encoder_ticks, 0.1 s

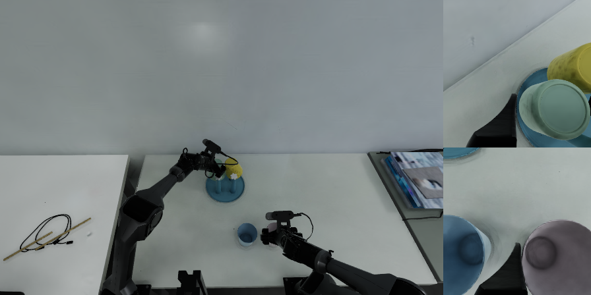R joints 42 62 -18 -36 32 68, 192 -225 76, 49 0 -87, 1 -100 0, 77. L joints -30 121 -99 -17 34 22, 481 -3 126, 47 -41 -78, -67 -74 -1, 83. Camera -100 -2 940, 64 -3 -77, -3 -100 1
2527,2755,1843,1634,2417,2821,77,1712,3421,922,1860,2434,2301,83

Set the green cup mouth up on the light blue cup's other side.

2527,2756,1843,1634,2417,2822,96,1712,3422,928,1857,2430,2303,84
